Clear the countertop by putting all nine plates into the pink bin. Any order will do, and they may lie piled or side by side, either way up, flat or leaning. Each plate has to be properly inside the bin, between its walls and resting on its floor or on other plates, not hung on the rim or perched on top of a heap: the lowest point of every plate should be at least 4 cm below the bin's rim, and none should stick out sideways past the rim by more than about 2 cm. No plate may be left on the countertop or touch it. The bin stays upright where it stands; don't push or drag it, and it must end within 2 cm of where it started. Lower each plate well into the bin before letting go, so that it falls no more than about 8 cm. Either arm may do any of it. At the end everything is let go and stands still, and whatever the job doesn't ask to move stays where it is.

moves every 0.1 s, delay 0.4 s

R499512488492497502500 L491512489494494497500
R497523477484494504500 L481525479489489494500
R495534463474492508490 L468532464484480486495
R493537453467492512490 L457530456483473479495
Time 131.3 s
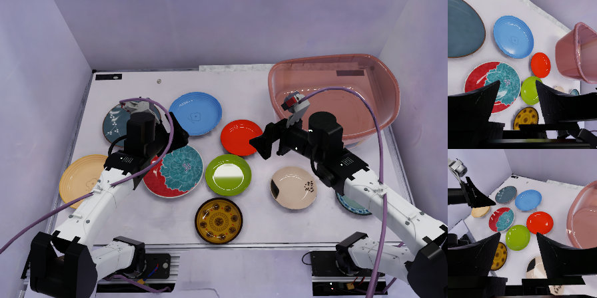C559 R516677371430526567572529563083 L454695381520554582590456507083

R492536447463493513485 L452522453486467474493
R491534445461493513492 L452518452488465472500
R490536445459494511486 L453519452489464471493
R490539445458495508491 L454520453490464470495
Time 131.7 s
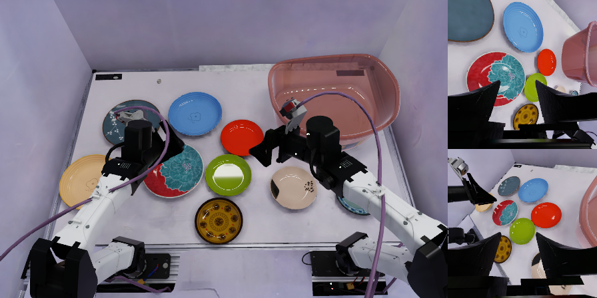C559 R515685365427534559568540562077 L448702374514562578585453522081

R490542444457497505486 L455520455492464470493
R491545446456499501492 L457519456495465470495
R492545448457501499489 L457522458496467471494
R493543450459502497493 L457524460496469472500
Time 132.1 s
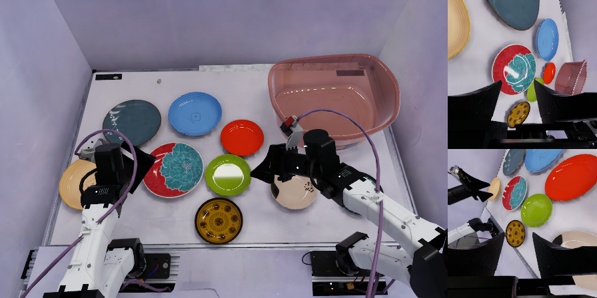C559 R514698351421545541560566545061 L429707361499566575556438556073

R492534457467503497495 L461524464497472474500
R491527465473504497500 L466520468500475478500
R492518478482504498500 L477513478502483485500
R493512487488504499500 L484507486503489491500
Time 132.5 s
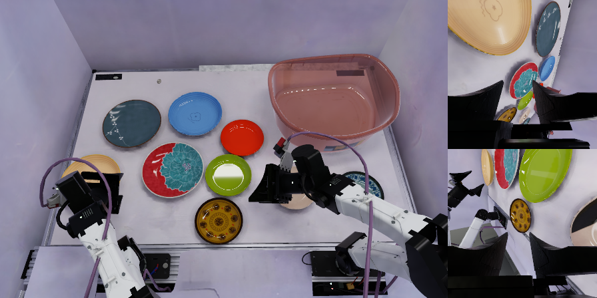C559 R512712335420557519560578516047 L409712348482571568507432573067

R494499500497503501500 L490497497503496499500
R493489507503502503500 L490489502503499505500
R494488509504502503500 L492487504503501506500
R495488508504502503500 L493489504503501505500
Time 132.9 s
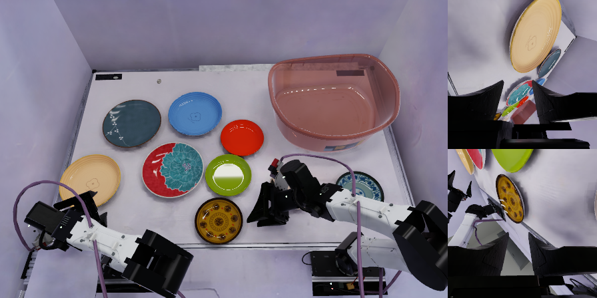C559 R510722323424564504564576494044 L395719337476578558467437570066

R494488508504501503500 L494490503502501504500
R494489507503501503500 L494490503502501503500
R494489507503501503500 L494490503502501503500
R494489507503501503500 L494490503502501503500
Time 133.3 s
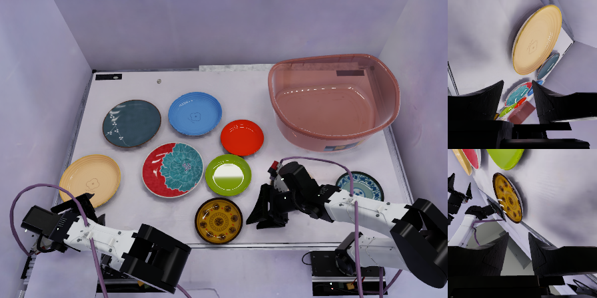C559 R510723322424565503565576491044 L393719336475578558464437569066

R494489507503501503500 L494490503502501504500
R495489507503501503500 L494490503502501504500
R495489507503501503500 L494490503502501504500
R495490507503501503500 L494490503502501503500
R494490506503501503500 L494490503502501503500
R494490506503501503500 L495490503502501503500
R495490506503501503500 L495490503502501504500
R495490506503501502500 L495491503502501503500
R495491506503501502500 L495491503502501503500
R495491506503501502500 L495491503502501503500
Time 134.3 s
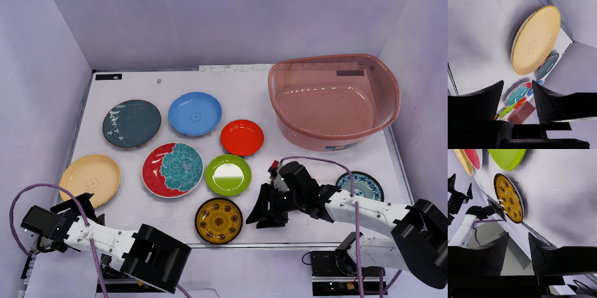C559 R510722323424565504564576492044 L393719336475578558465437569066

R495491505502500502500 L495491503502501503500
R495491505502500502500 L495491503502501503500
R495491505502500502500 L495491503502501503500
R495491505502500502500 L495491503502501503500
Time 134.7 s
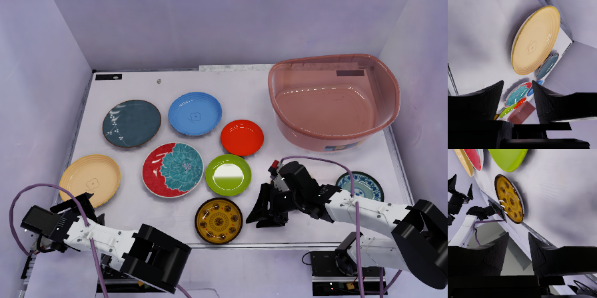C559 R510722323424565504564576492044 L393719336475578558465437569066

R495491505502500503500 L496491503502501503500
R495491505502500503500 L496491503502501503500
R496491504502500502500 L496491502502501503500
R496492503 L496492502502501503500
R496492503 L496492503502501503500
R496493503 L496492502502501503500
R497493503 L496492502502501503500
R497493503 L496492502502501502500
R497493503 L496492502502501502500
R497493503 L496492502502501502500
R497493503 L496491503502501503500
R497494503 L496491503502501503500
R498496501 L497492503502501503500
L497493503502501502500
L497493502
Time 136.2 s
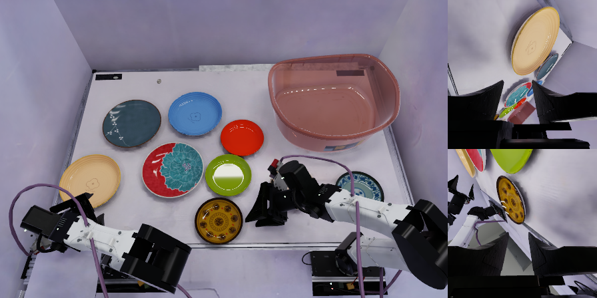C559 R509721324423564505563577492044 L393719336474577558465437569066

L497493502
L497493503
L498493503502501502500
L498493503502502502500
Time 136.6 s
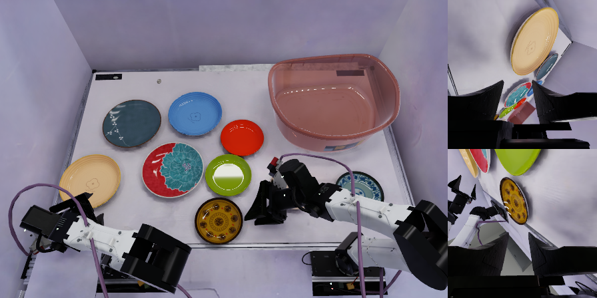C559 R508720324423563506563578493044 L393718336474577558465436569066

L498493503502501502500
R498514501501502500500 L493507505501500503500
R495528503501504500500 L489520508501498504500
R488536504501504500500 L487529514501498504500
R485541502499504498500 L488534518501498503500
R473527507501503501491 L486530523501498502478
R462513513504503504491 L482524526502497504478
R464510512504502504489 L485521523502497503471
R467508512503502503494 L489520519501498502485
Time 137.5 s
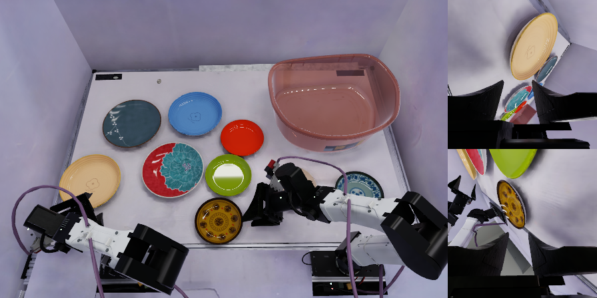C559 R506726324423564507563577492044 L391723338472576559466435568066

R481507508502502502500 L493513511501498502490
R492508505 L497509505500498501500
R500505502500501500470 L500504501499499500470
R503505500500500499470 L501502501499500500470
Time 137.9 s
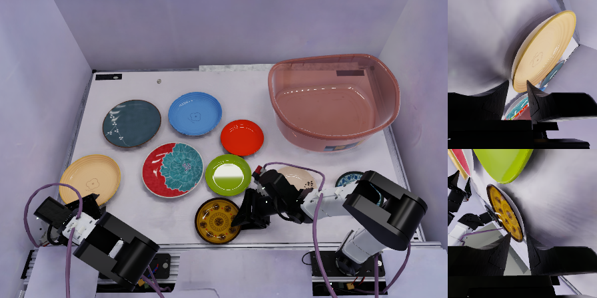C559 R497732324423564505564577492033 L389733345475578558465437569036

R505507497499500498482 L503501501499501499481
R507509495498499497493 L505500500499502498491
R509499492498497496493 L511486503500506498491
R511488489498494496493 L516472506500510498491
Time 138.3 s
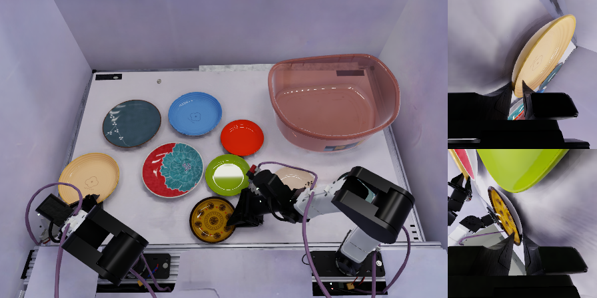C559 R493733326422563507562578492013 L387734347473577558465436568015

R519465490497493497493 L529450508500515499491
R523443494497492501493 L538434512501519500491
R534428507498495504493 L551431512501520500491
R545426518498499504493 L562438508499519498491
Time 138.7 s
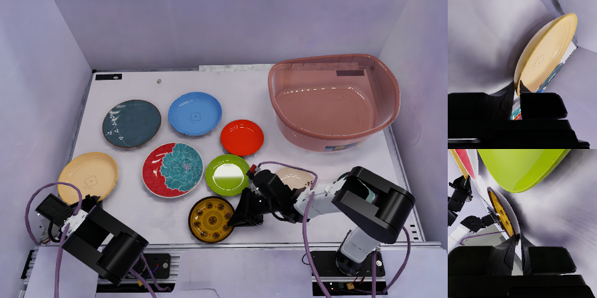C559 R494732325423564506563577492008 L388734347474577558465437569010

R555440527498502502493 L570463505497519497491
R558451531497503500493 L569480504497518497491
R558468537494503499493 L552498501496513497491
R556477542492503498493 L535505500497508497491
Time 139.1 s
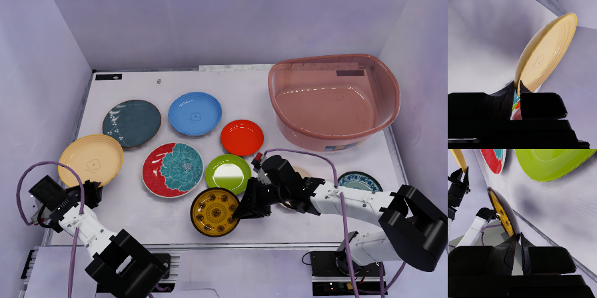C559 R499712328420559506559580495008 L396713352480574564481433571010

R554479545492503500493 L515512496494502497491
R553479545493503501493 L506519491492500497491
R553475545495503503493 L504519491492499498491
R553472547497504504493 L503515492494499498491
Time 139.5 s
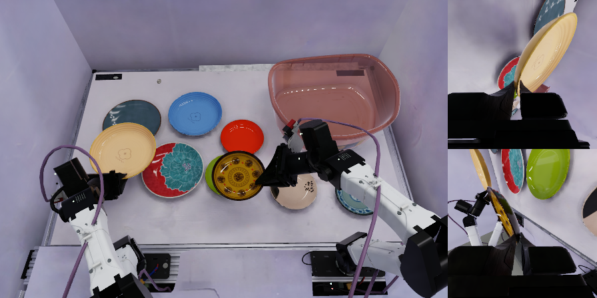C559 R516693345420557518556582490008 L417706354496575566498434575010

R553476549498504504493 L502510495496499499491
R554481550498505505493 L502506498
R554491553497506505493 L502506498
R555498556497507505493 L502505498
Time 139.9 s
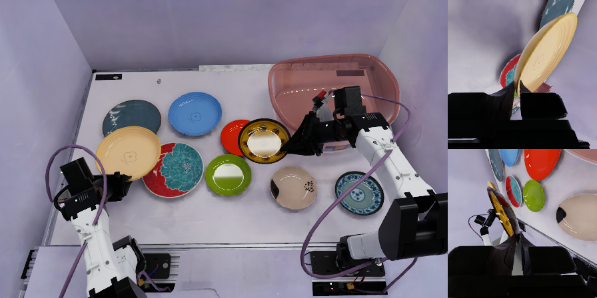C559 R534684366424559526556581481008 L419708352498578563498437578010

R549511554497506505493 L503505498
R543520550498505505493 L503505498
R529524536499503505493 L503505499
R519522526500502505493 L503505499
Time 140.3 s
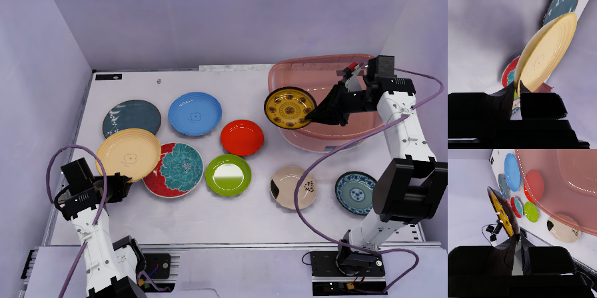C559 R552677386427558536553581476008 L419709352498579562498438579010

R509515510499500503493 L503505499
R504508502499500500493 L502505499
R503504499 L502505499
R503504499 L502504499
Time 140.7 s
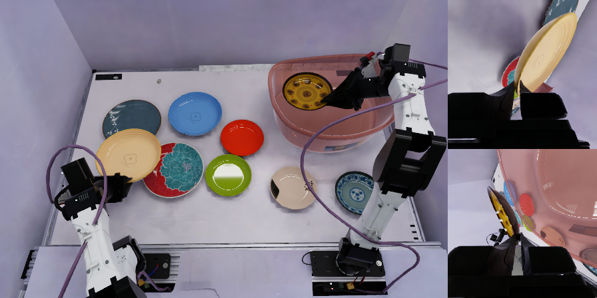C559 R566683402430559540551581470008 L419709352498579562498438579010

R503503498 L502504499
R502503498 L502504499
R502503498 L502504499
R502503498 L502504499
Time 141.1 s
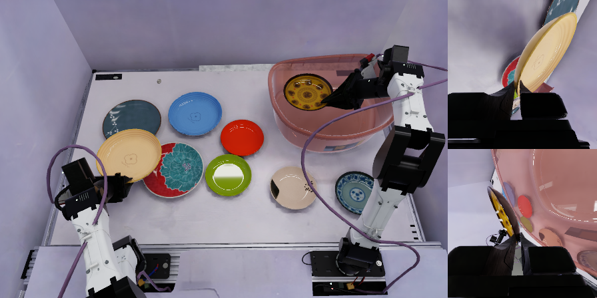C559 R567685404431560540551580469008 L419709352498579561498439579010

R502502498 L501504499
R502502498 L501504499
R502502498 L501504499
R502502498 L501504499
R502502498 L501504499
R502502498 L501503499
R502502498
R501502499
hold
R498502500
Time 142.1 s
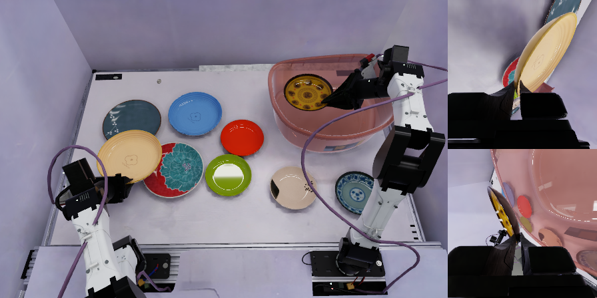C559 R567685404431560540552580469008 L419710351498580561497439579010

R498502500
R498502500
R499513509500501504493 L506500506504501501491
R501525519500502505493 L511499511508502502491
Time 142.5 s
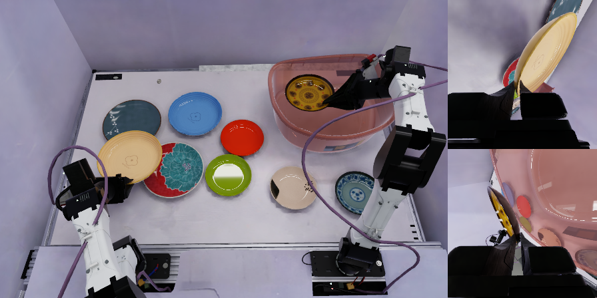C559 R568686403431561540552580469008 L419710351498580560497440580010

R504549536501504504493 L531512513505509502491
R507570548501506503493 L545521514501514501491
R503587552500506501493 L547516517497516502491
R498592552500506500493 L540507519496513503491
R493581546501505498493 L523503517495507503491
R490570539502504498493 L513498516496504504491
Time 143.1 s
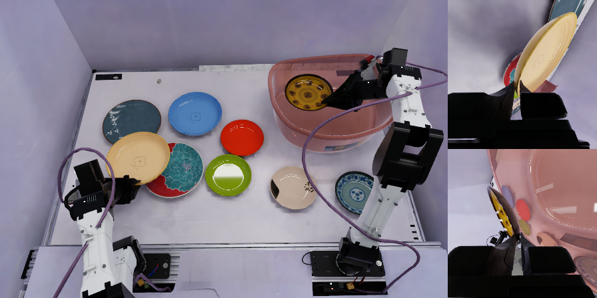C559 R569693409431559542550581469008 L427714352503579561503439579010

R488550529502503498493 L504491512499501503531
R490535523502503498493 L500491508499499503531
R492519518502503497533 L497496499496499503528
R493510517502503497533 L495502491492499503500
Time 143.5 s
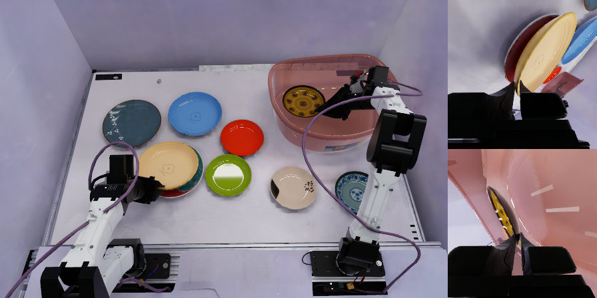C559 R570723422432560543547580463008 L442724352513588546520452585010

R493507514501502497528 L495505474491501502500
R493512510499502496500 L495505459492504500500
R502508493497501497500 L492493460498504498500
R511500479495499499500 L489488462502505496500
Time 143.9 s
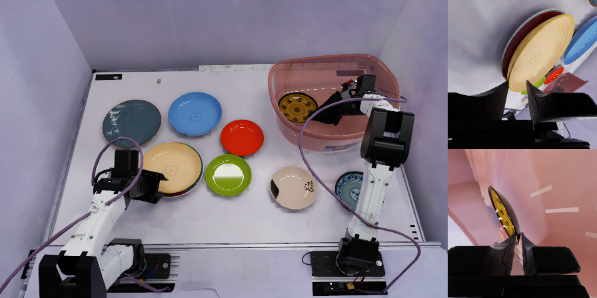C559 R568731425432559543547580463025 L442724353513589545521454586040

R514491470494500498500 L467473499512500497500
R514482462491501497500 L448464531520496499500
R500462458490505494500 L436468558523490500500
R483442460491506492500 L435469577527488501500
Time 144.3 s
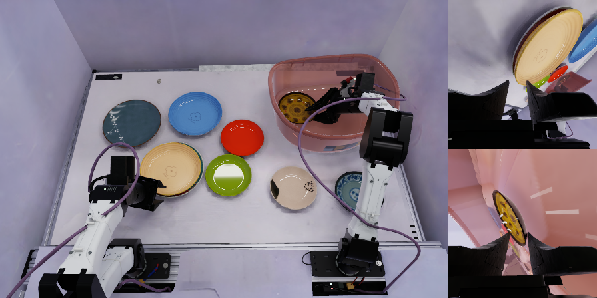C559 R568731427433559544547581464040 L440722346513588545521453586040

R468425459494506491500 L446482587527487504506
R462417460496506491500 L452489592526484507506
R458425456495506491500 L462491589524483506505
R460436453492507492500 L469492584522484505500
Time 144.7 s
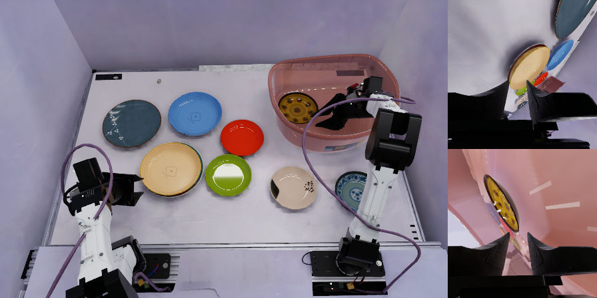C559 R571727417433563540547577456040 L424716353508581558506442581040

R460453447491510492505 L477493564517487503500
R459464444491511492505 L481492549513490503500
R454484442495512493500 L486483531511495503500
R452497447500513493500 L492479518509499503500
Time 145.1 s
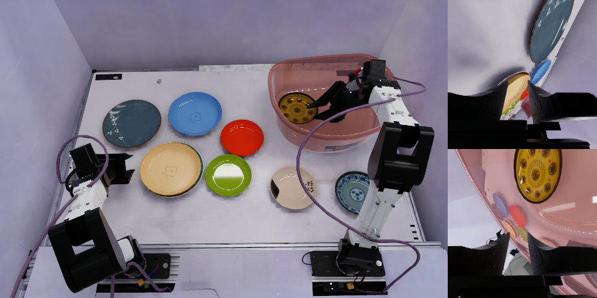C559 R560700406439567543552574457040 L413721375500573568497432573045

R453518448502514494500 L494480512507500503500
R456528453503515495500 L495482509506500503500
R458535460505516497500 L494483509505500503500
R459537465506516499500 L494483509505500503500
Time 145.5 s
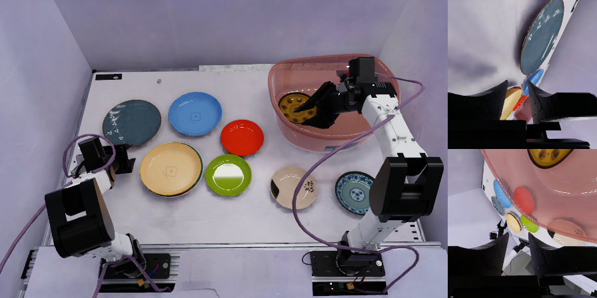C559 R545687389445572542555569453044 L411725386495568573491427568045

R459541471507515501500 L494483508505500503500
R459544475507515503500 L495483508505500503500
R464550481505513502500 L495483508505500503500
R469555484502512501500 L495483508505500503500
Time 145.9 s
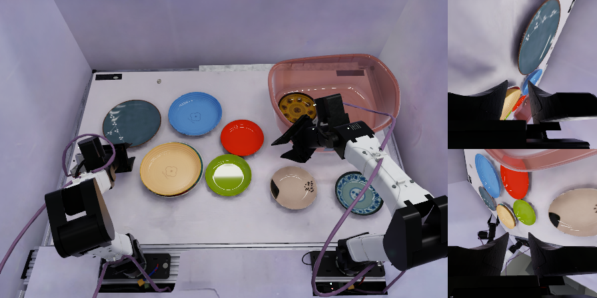C559 R529697366450576541557565450044 L411724387495567574491426567045

R478541494502511501500 L495483508505500503500
R485532499502510500500 L494483508505500503500
R490506507505508502500 L495484508505500502500
R491490510507505504500 L496489506504500502500
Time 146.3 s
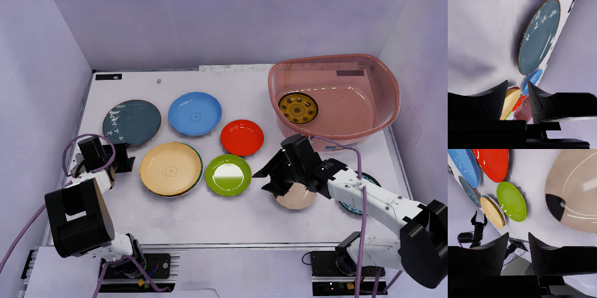C559 R516714350452578541558563448044 L411724387495567574491426567045

R495489510506504504500 L497494504
R497490509506504503500 L498496503
R497491509506504503500 L498496502
R497491508506504503500 L498496502
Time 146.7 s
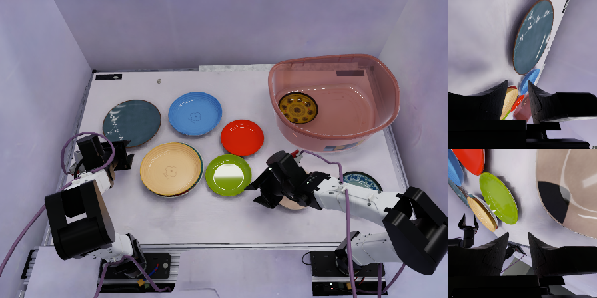C559 R511723347454579540557561445044 L410721388494565576492424565045

R497491508505504502500 L498496502
R497492507505504502500 L498496502
R498492508505504502500 L498496502
R498493508505504502500 L498496502
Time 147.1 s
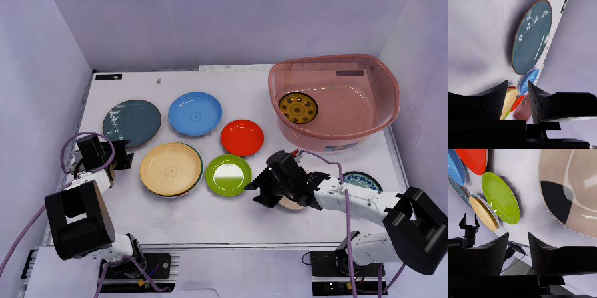C559 R510723347453579541557562445044 L410721388494564576492424564045

R498493508505504502500 L498496502
R497493507505504502500 L499497502
R498493507505504502500 L499497502
R498493508505504502500
R498493508505504502500
R498492508505504502500
R498493507505504502500
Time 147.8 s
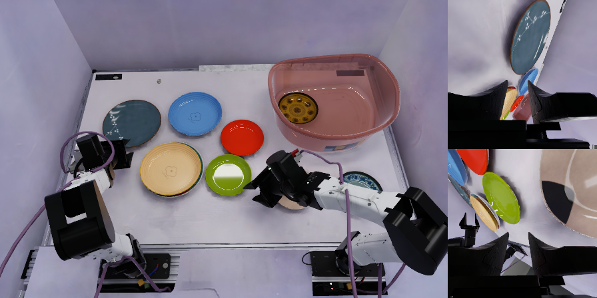C559 R510723347453578541556562445044 L410720389494564577493423563045

R497503510506504503500 L499511501
R497513512507504503500 L499523503499499501500
R494521516507504503500 L498530511499498501500
R492529518505504501500 L498538514498497500500
R483519526506504502493 L497533521498497500496
R475507534508504504493 L497521529
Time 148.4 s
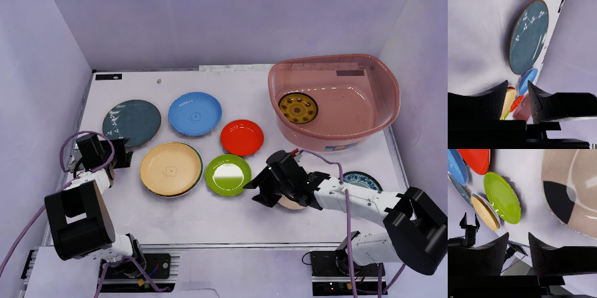C559 R510722348452577542555564446044 L410720390493562578493422562045

R476502533508504504488 L496514533502498500489
R477499532508504504492 L496513534502498500492
R488501521506504502494 L499519524500498499490
R495502514504504501500 L501522517497498498495
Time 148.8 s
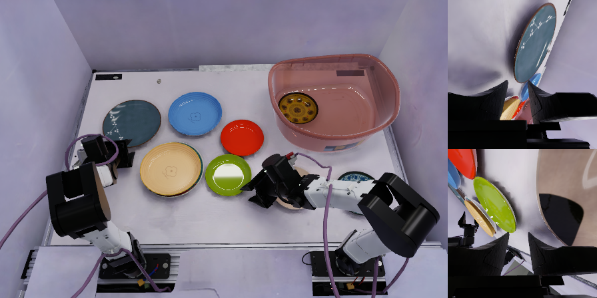C559 R508732350453578541556562446040 L409729394492564577494423564044

R499499510504505500470 L502518509497498498500
R500499508504505499470 L502514504497498498500
R501500507503505499482 L503511498497499498469
R505504502501505497492 L504510496497499498469
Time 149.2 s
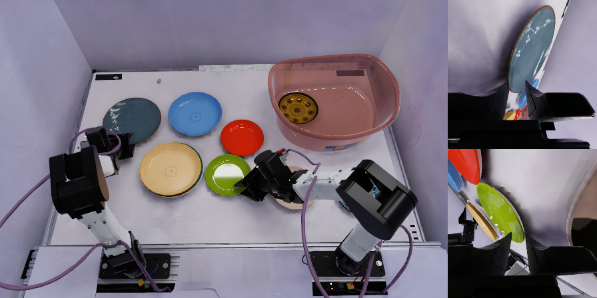C559 R502734356451576543555565447030 L407732404492562578495422562033

R509499495500501496493 L505511495496500498481
R513492487500498496493 L506515490494500497491
R520476480501494499493 L506498495497501497491
R526462475502491501493 L506481500501501497492
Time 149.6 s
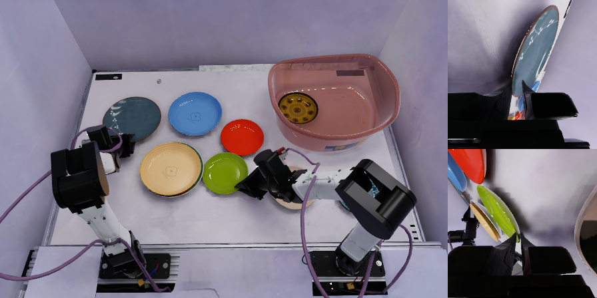C559 R501733356450575544553567448008 L407733406492562578494421561014

R533442479506491505494 L511454505506504497491
R534427486509491509494 L517430510511506496492
R539420499511492510494 L535419513513511497492
R542419511511493510494 L552415516513515497492
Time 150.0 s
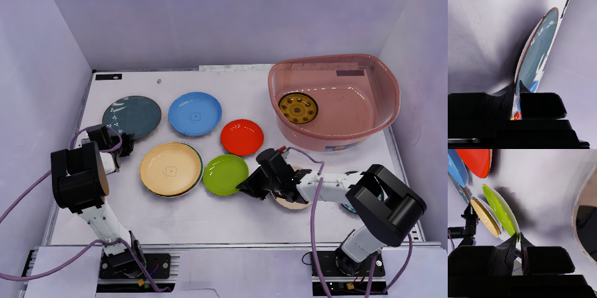C559 R503728354448574542555567450007 L407732407492561579495421561009

R544431528507495506494 L573434514509520498492
R544444537504495504494 L584456509504523498492
R546457541502496502494 L578493505496522498492
R547466542501496501494 L569518503490520500492
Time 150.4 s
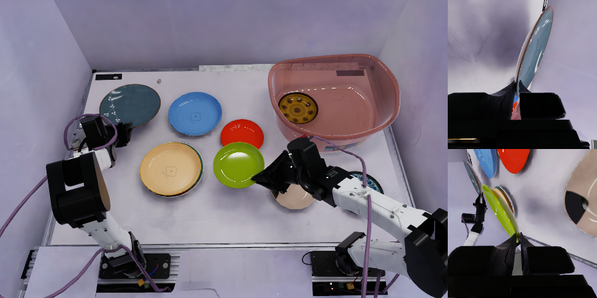C559 R517701354437562547548579461007 L412710411497551586499414551008

R551472544502497500494 L548523502491515500492
R553474547503498500494 L533523502492511501492
R555486551504499500494 L513523495491503500492
R556497554503500500494 L500522492491498501492
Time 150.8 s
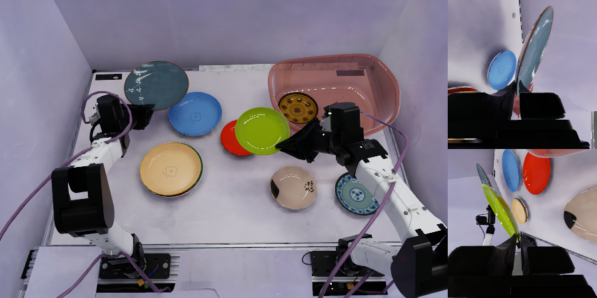C559 R532684368436557552543582463007 L434699414515548587509412547008

R549511550501500500494 L496515495494497501492
R543518546500500500494 L497512497496497500492
R527517533 L500509498497498500492
R517514524 L501508499
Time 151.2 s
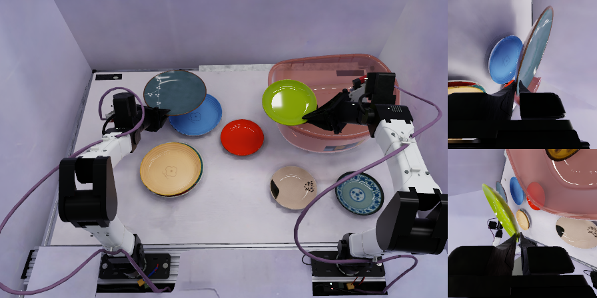C559 R551677386438556555541583462007 L443705413523556580515417554008

R506507511501499499494 L501507499
R502503504500500498494 L500506499
L500506500
R500499502 L501505500
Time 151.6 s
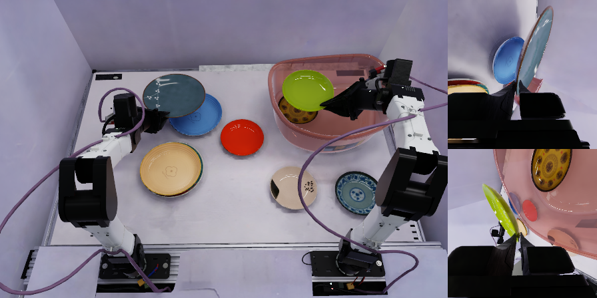C559 R566684400439557555539582458007 L443707412521558578515419556008

R501498503 L501505500
R501498503 L501505500
R501498503502501498494 L501505500
R501498504502501498494 L501505500
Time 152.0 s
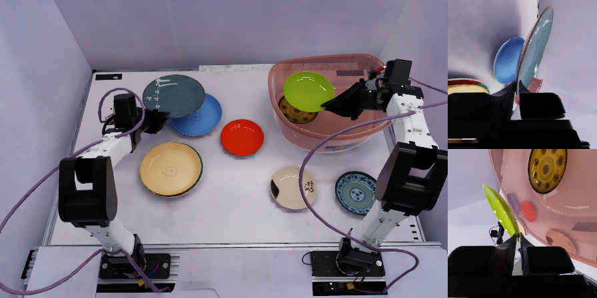C559 R566686401439558554540581457007 L443707412521559578515419557008

R501498504502501498494 L501505500
R501498504502501498494 L501505500
R501498504502501498494 L501505500
R501498504502501498494 L501505500
R501498504502501498494 L501505500
R501498504 L501505500
R500498503 L501505500
R500497503 L501503499
R499497502 L502501499
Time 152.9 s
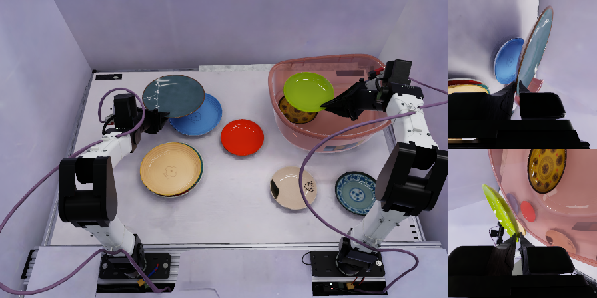C559 R566686400439558554540581457007 L442707412520559578515419557008

R499497501
R498497501
R498497501
R498497501
